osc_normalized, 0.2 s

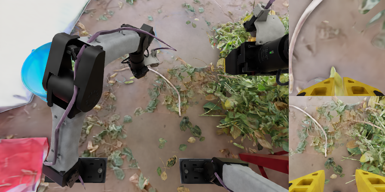R 280 -250 343, 36 2 -93, 3 -100 -1, 37. L 409 27 78, 3 -2 -100, -89 -46 -2, 10. Camera 79 -2 648, 35 0 -93, 1 -100 0

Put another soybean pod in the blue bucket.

[0.000, 0.000, 0.000, 0.000, 0.000, 0.000, 0.20, -0.028, 0.104, 0.276, -0.026, -0.053, 0.049, 0.82]
